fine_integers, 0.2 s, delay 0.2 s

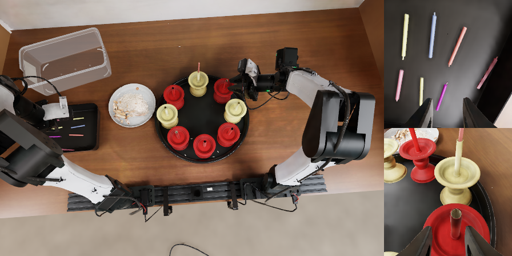R 353 -148 123, 27 85 -46, 94 -33 -4, 30. L 258 476 93, -5 -4 -100, -96 -26 6, 24. Camera -8 11 812, 29 -1 -96, -7 -100 -1
35250,-14834,12300,-18453,-12812,-10911,2970,25783,47570,9343,24514,-18685,-277,2386

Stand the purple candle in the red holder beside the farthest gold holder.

35635,-14952,12988,-18257,-12830,-11252,3076,25018,50629,7635,25465,-18885,-1224,2352
